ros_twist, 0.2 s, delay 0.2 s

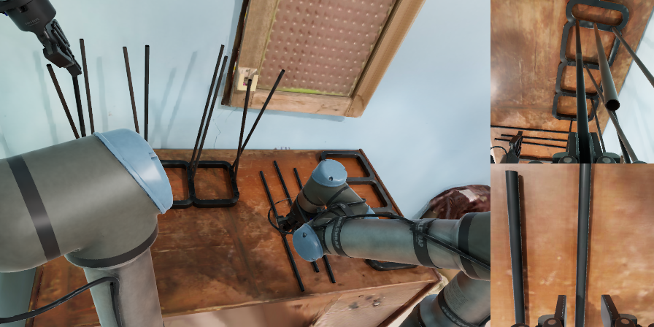R 438 -238 47, 8 3 -100, -7 100 3, 34. L 616 335 462, 7 -42 -90, 99 16 0, 12. Camera -110 198 920, 67 -28 -69, -20 -96 20

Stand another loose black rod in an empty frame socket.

right_twist: {linear: {x: -0.001, y: 0.001, z: -0.011}, angular: {x: -0.07, y: 0.16, z: -0.07}}
right_gripper: {position: 0.034}
left_twist: {linear: {x: 0.000, y: 0.000, z: 0.002}, angular: {x: 0.00, y: 0.00, z: 0.00}}
left_gripper: {position: 0.000}
